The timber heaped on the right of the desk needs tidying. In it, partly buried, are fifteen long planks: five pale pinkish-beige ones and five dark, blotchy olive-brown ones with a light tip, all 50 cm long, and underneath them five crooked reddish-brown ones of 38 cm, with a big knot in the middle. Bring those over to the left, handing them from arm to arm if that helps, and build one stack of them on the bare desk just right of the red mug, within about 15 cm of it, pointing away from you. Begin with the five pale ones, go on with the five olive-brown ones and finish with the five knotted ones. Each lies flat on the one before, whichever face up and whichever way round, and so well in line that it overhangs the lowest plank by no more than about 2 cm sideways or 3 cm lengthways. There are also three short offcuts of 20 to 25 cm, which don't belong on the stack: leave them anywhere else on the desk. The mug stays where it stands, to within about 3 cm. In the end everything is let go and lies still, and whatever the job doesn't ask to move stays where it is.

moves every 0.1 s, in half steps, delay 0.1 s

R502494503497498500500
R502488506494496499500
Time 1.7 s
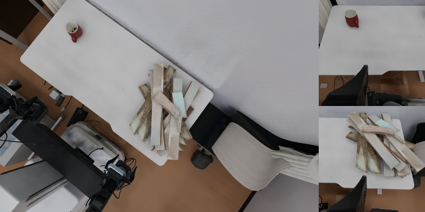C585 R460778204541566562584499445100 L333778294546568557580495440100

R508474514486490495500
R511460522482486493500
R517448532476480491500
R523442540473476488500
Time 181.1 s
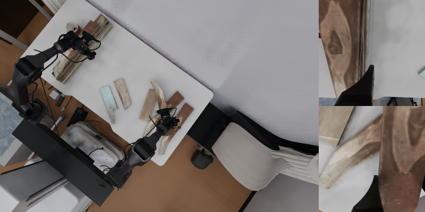C585 R506846253499600497598501521066 L395822353499600499584501446082

R358476537503528500490 L559502418500488500500
R359476536504528499490 L559504418500488500500
R361476535504528499490 L559506418500488500500
R360476533504530499490 L557510417500486500500
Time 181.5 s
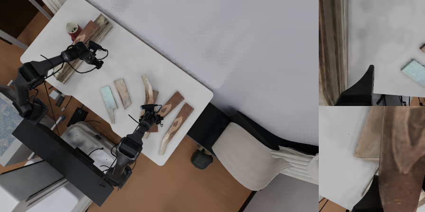C585 R482843258499600497600501507066 L406822339499600499587500451082

R358476534503530500490 L556510418500486500500
R358476534503530500490 L555514416500488500500
R357476533503528500490 L555518416498488501500
R356476528500528500490 L557520417498488501500
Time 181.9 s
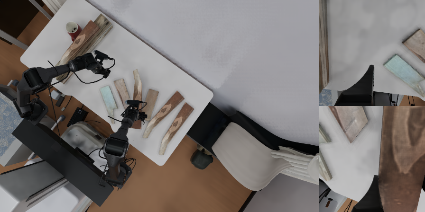C585 R458840264500600499600500492066 L415824325499600499590500456082

R358474527500528500490 L559518418498486501500
R357472530500530500490 L559516418498486501500
R360470533503530500490 L557514417498486501500
R379476529501526502490 L548518427500488503500
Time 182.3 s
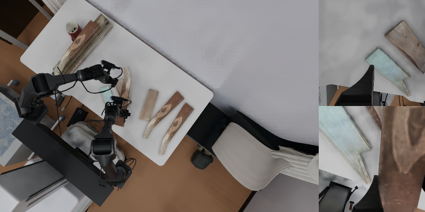C585 R434837269500600499598500478066 L426826312501600500592499461082

R397482523498522501490 L538524437498490504500
R432488513497516500490 L523532458498492504500
R460490507497512500490 L511538474498494504500
R484494502497506500490 L502538489
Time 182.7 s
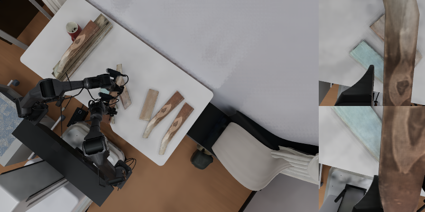C585 R420835272500600499595500469066 L431830304500600499594500465082

R497496502 L501538494
R501496502 L503530498
R501496502 L500524497
R501494502 L498516497
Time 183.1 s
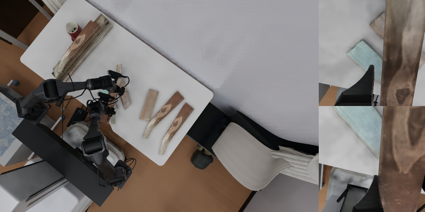C585 R419835272500600499595499468066 L432835303499600499594500465082

R501494502 L498510497
R501496502 L496508498
L495508496
L495508496
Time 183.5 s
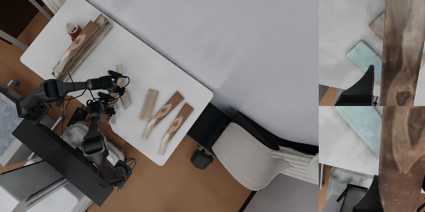C585 R419835272501600498595499468066 L432835303500600499594500465082

L495508496
L496508498
L498504497
hold
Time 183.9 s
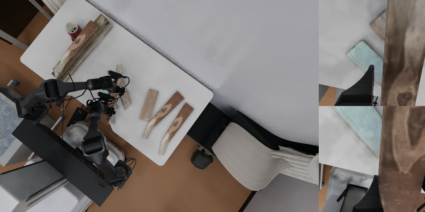C585 R419835272501600498595499468066 L431836303499600499594501466082

hold
hold
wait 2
L500500500500500500460
L500500500500500500460
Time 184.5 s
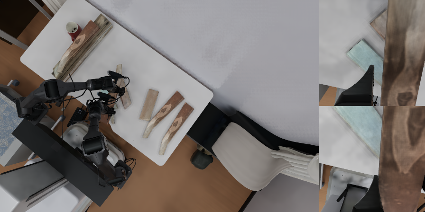C585 R419835272501600498595499468066 L431836303499600499594501466069

L500500500500500500460
L501498502500500500460
L501498502500500500460
L501500502500500500460
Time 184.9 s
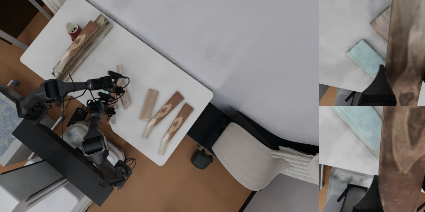C585 R420835272501600498594499467066 L431836303499600499594501466054

hold
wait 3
R498500501500500500534
R500500500500500500534
R500500500500500500529
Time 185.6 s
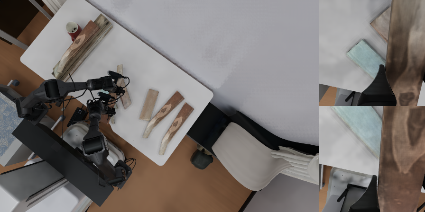C585 R420835272501600498594499467090 L431837303498600498594501466054

R500500497500500500509 L501494502
L503494500
L503494500
L503494500
R502490496 L501494502
R504478495 L501496502
